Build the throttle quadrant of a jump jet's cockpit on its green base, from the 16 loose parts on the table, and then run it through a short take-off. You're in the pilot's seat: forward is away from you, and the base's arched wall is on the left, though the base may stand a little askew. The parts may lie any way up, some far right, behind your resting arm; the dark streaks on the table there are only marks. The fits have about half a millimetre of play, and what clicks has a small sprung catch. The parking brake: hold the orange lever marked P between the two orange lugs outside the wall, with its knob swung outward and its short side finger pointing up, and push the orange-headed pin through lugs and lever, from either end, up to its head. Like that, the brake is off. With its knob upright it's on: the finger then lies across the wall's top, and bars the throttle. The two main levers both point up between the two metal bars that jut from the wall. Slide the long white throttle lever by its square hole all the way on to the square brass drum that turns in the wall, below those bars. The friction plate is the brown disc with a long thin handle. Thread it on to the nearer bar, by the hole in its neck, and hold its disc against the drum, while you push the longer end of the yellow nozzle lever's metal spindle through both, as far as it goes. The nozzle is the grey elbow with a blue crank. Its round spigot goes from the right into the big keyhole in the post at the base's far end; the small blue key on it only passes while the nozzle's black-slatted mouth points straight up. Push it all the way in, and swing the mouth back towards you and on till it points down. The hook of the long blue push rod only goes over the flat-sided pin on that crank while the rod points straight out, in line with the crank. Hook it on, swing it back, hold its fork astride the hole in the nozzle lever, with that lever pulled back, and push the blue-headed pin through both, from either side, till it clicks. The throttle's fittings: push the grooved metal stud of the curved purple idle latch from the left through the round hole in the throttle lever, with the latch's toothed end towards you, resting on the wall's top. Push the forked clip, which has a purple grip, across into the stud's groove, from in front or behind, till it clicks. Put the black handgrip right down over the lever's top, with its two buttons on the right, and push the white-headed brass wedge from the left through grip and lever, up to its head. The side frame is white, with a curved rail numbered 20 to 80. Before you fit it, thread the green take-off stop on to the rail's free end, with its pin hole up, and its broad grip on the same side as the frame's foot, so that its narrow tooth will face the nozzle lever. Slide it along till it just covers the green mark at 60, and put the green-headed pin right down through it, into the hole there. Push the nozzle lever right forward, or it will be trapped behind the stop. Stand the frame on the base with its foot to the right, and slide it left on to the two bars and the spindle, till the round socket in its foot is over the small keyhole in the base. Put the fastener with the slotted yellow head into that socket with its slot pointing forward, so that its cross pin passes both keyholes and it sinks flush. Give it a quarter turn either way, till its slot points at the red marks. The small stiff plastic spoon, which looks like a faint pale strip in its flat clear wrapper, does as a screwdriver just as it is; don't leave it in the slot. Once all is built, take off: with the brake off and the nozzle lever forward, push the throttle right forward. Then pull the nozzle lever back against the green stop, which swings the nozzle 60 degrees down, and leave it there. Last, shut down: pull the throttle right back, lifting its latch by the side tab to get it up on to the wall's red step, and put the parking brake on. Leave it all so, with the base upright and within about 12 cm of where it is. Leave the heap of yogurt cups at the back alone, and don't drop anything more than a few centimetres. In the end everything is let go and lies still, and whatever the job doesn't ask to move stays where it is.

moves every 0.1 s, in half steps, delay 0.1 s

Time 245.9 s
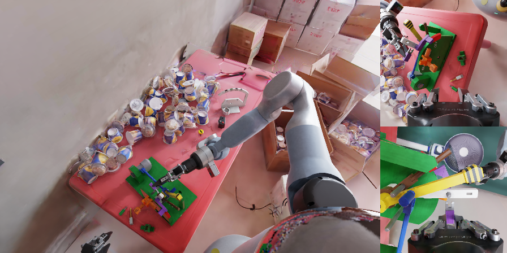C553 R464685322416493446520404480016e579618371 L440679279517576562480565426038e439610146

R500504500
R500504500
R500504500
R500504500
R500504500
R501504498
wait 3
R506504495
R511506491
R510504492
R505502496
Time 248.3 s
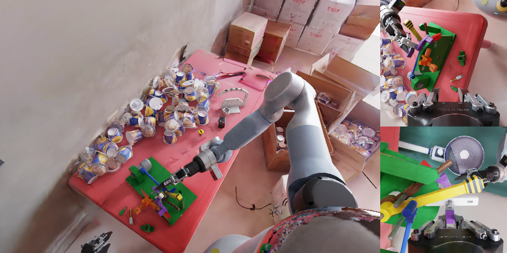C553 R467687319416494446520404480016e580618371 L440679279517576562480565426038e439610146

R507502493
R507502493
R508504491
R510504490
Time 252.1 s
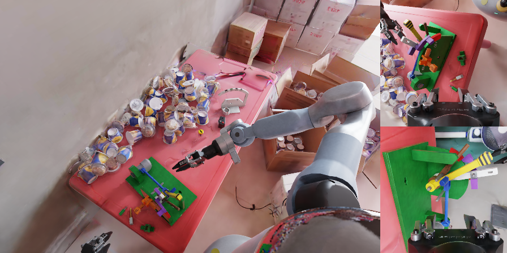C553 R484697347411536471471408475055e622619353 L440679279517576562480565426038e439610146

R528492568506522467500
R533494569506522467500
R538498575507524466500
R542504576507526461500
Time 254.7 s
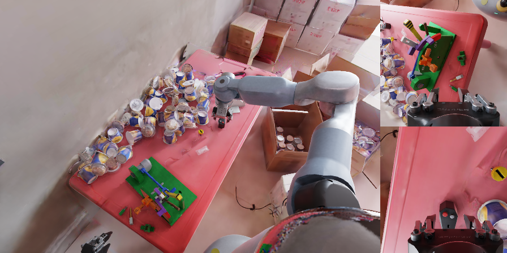C553 R539720422509596525403503525055e608614362 L440679279517576562480565426038e439610146

R502510501
R502510501
R502510501
R502510501
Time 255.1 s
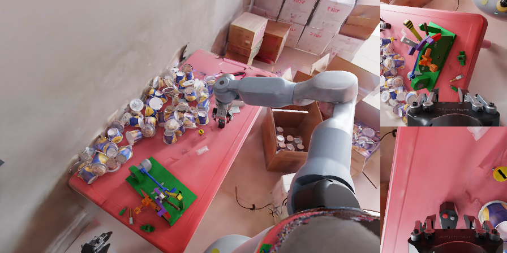C553 R539722423509596525403503525055e607614363 L440679279517576562480565426038e439610146

R502510501
R502510501
R502510501
R502512501
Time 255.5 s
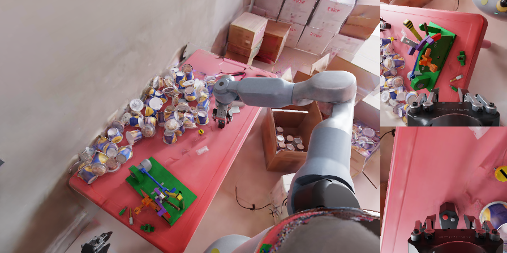C553 R539723423509596525403503525055e606614363 L440679279517576562480565426038e439610146

R502512501
R503510499
R502510501
R502510501
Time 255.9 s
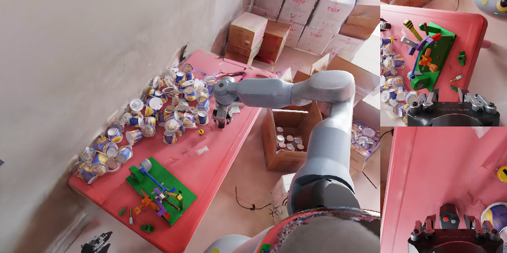C553 R540725423509596525403503525055e606614363 L440679279517576562480565426038e439610146

R502506501500500500460
R501502498500500500460
R500500500500500500460
R500500500500502500463
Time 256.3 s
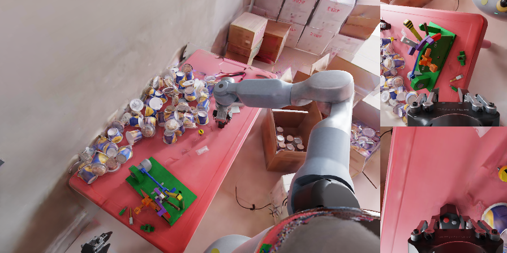C553 R540726423509596525403503525038e606614363 L440679279517576562480565426038e439610146

R501500498500502500463
R501500498500500500463
R500496500
R500494500
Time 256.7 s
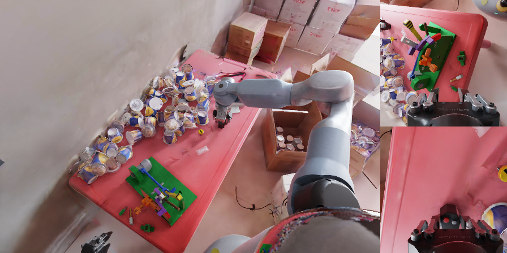C553 R540726423509596525403503526038e606614363 L440679279517576562480565426038e439610146

R500490500
R500488500
R499492502
R499492502
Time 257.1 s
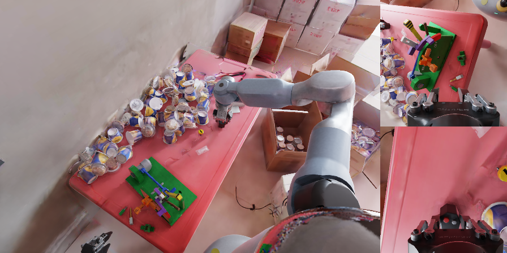C553 R540725423509596525403503526038e606614363 L440679279517576562480565426038e439610146

R500490500
R499488502
R499488502
R499492502
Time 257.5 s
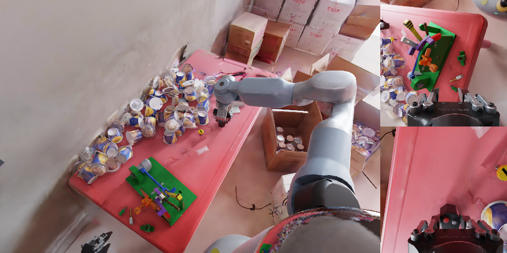C553 R540723423509596525403503526038e607614363 L440679279517576562480565426038e438610146

hold
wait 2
R490486483495500504490 L500492517497498493500
R481474467490500508490 L500484534494496484500
R459458443479502517490 L496474548498494464500
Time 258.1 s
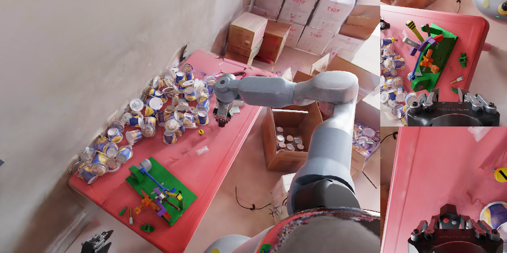C553 R538720420507597521403502526038e608614362 L442677282521577561485564425038e436609150

R446446424471504521490 L492472550502492445500
R433438414466504525490 L486480541503488439500
R426440407461504529490 L484488533504488437500
R426444407459506528490 L490496525504488435500
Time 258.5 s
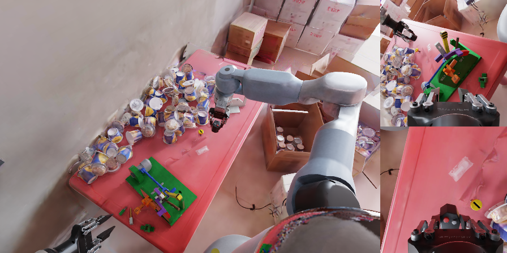C553 R525709400490599494405492530038e611614361 L442670291548559565519566427038e430611160

R427446408459506528490 L490500525504486435500e482552534
R423450408462504527490 L494502523504488435500e485566529
R421452406463504525490 L497500525506488436500
R418456404463504525490 L499506526506486436500
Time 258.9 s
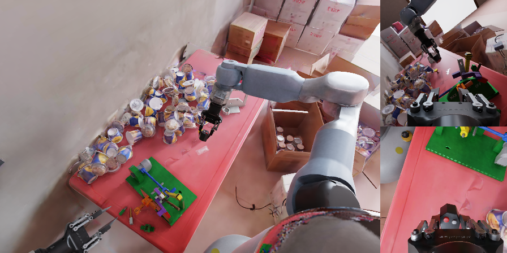C553 R509698380469589467409483538038e611614361 L441668296564528572554550433038e427618166

R417460401464504524490 L502508526507486434500
R500500500500500500490 L500500500500500500500
R500500500500500500490 L500500500500500500500
R479484485490504508490 L503510495498502506500
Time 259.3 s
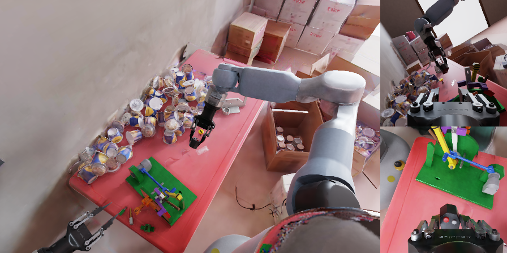C553 R501693372461582458411480542038e609613362 L442669297565525572557548433038e426621168

R487496484 L503496499
R501504498
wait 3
R498496479499504502490
R492488458498508503490
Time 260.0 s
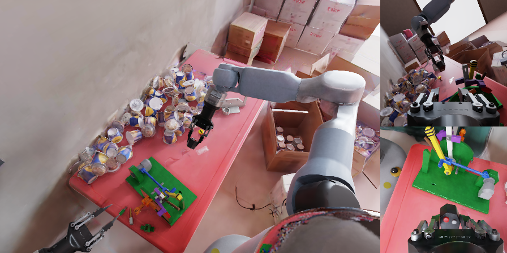C553 R499693369460580456412479543038e611614360 L442669297565526572556548433038e426621167

R484468428492514509490
R475452410489518512490
R469442393486516517490
R463434382482514522490
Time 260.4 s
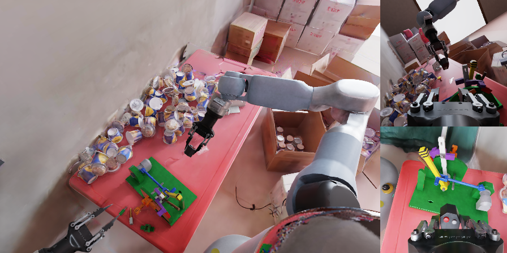C553 R495685353448573456420477556038e620618355 L442669297565526572556548433038e426621167

R463436382478510524490
R460436382476506527490
R459444384475500529490
R460450382475496529490
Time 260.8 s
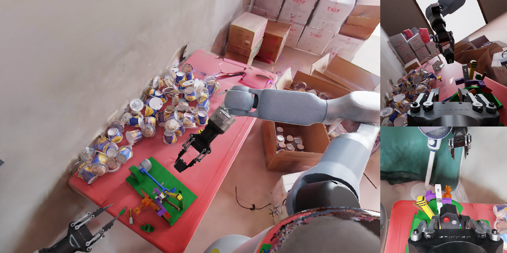C553 R486671330432553449429472564038e626621350 L442669297565526572556548433038e426621167

R462468396478494524490
R464480404482490522490
R471494426486490517490
R478504444490492510490
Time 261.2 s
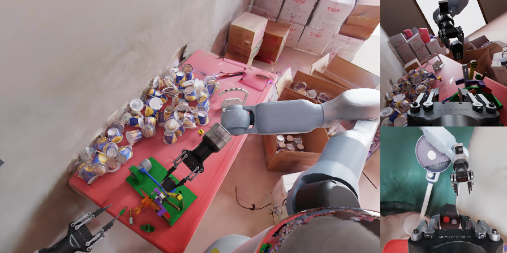C553 R478665312428533439431468565038e623619353 L442669297565526572556549433038e426621167

R488518472495496504490
R498526489
R502520501
R500508500
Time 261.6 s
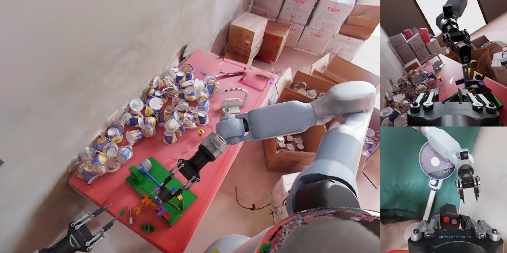C553 R476669308428531437430468564038e618617356 L442669297565526572556549433038e426621167

hold
hold
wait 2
R499506502495498507490
R497512505492494512490
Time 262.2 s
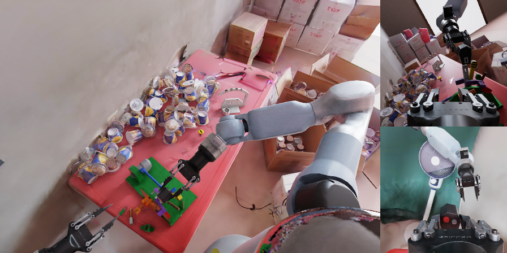C553 R476668307428528436430467564038e617617357 L442669297565526572556549433038e426621167

R497516508495496504490
R497510508
hold
hold
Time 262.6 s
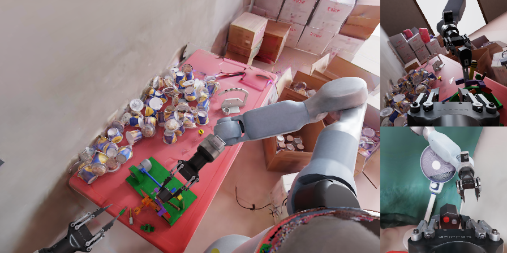C553 R476670308429525434430467563038e614616359 L442669297565526572556549433038e426621167

hold
R500498500
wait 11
R499502502
R499506502
R498508503502498501490
R498512503
R499514504
R501514503
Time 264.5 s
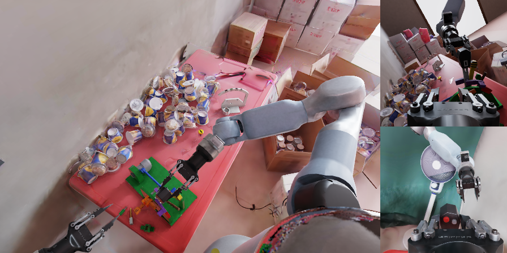C553 R475671309429525434430466563038e613615360 L442669297565526572556549433038e426621167

R499510502
R499512502
R499512502
R499514502
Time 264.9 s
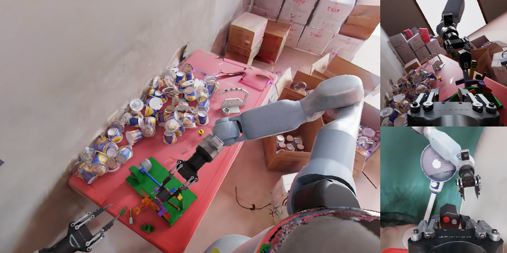C553 R475673309429525434430466563038e612615360 L442669297565526572556549433038e426621167

R499510502
R499512502
R499512502
R499514502
